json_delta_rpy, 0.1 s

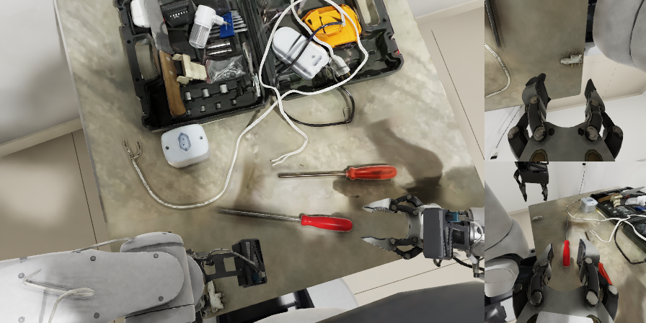R 189 -195 125, 35 90 -26, 93 -37 -1, 45. L 163 103 92, -16 -6 -99, -99 7 15, 69. Camera 224 11 814, 17 -5 -98, -28 -96 0

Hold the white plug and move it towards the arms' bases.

{"left": {"grip": 0.58}}
